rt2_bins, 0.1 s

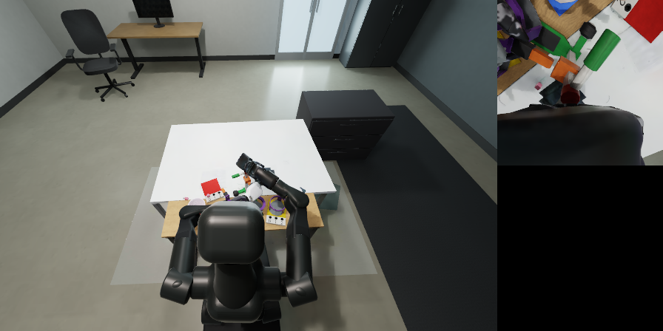R 610 -1 240, 18 -4 -98, 52 85 6, 0, tips -52 101 162, -55 120 172, -50 91 113, -69 94 108, -86 95 101. L 512 -48 157, 67 32 -67, 41 -91 -2, 21, tips -5 118 151, -4 164 160, 16 107 102, 27 112 103, 43 113 105. Camera -95 -35 1141, 63 1 -78, 2 -100 0

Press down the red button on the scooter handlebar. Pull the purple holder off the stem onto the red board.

0 129 127 129 129 126 128 255 128 128 128 128 128 128 128 128 128 128 128 128 128 128 128 128 128 128 128 128 128 255 128 128 128 128 128 128 128 128 128 128 128 128 128 128 128
